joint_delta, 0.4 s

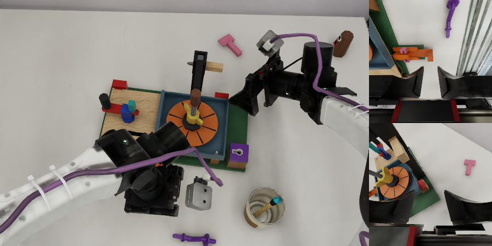R joints 5 110 70 1 -46 -19, 461 -153 97, 48 77 -43, 78 -59 -19, 85. L joints -50 94 72 -58 10 46, 195 65 93, -3 -25 -97, -99 12 0, 41. Camera -12 22 863, 44 -4 -90, -1 -100 4

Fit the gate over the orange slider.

R481611552712591550480 L500500500500500501499
